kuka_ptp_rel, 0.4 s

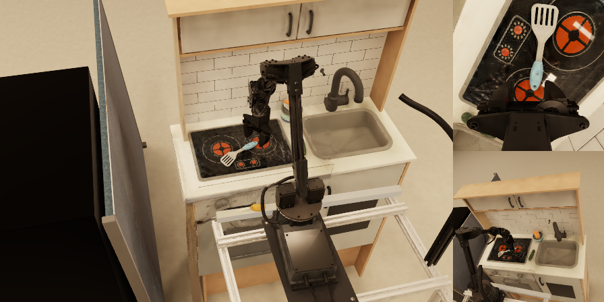R joints 4 28 21 1 39 54, 319 24 47, 1 -1 -100, 79 62 1, 45. Camera -592 247 980, 68 -10 -73, -15 -99 0

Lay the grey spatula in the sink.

PTP_REL {A1 2.04, A2 0.15, A3 -0.67, A4 0.29, A5 0.22, A6 6.22}
GRIP(45.8)
